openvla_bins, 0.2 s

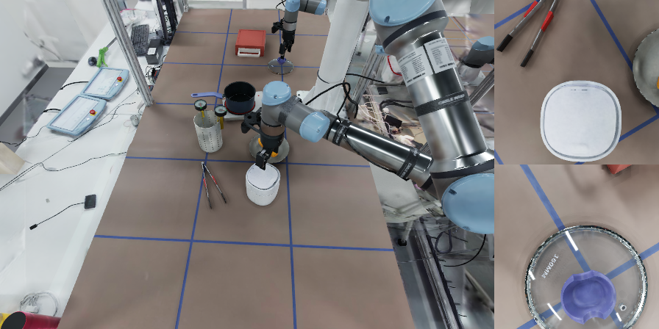R 242 -689 1603, 0 57 82, 54 -69 48, 86. L 80 -16 932, 0 57 82, 56 -68 47, 87. Camera 1017, 0 -57 -82

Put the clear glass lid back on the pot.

126 127 130 128 128 128 252 128 128 128 128 128 128 252
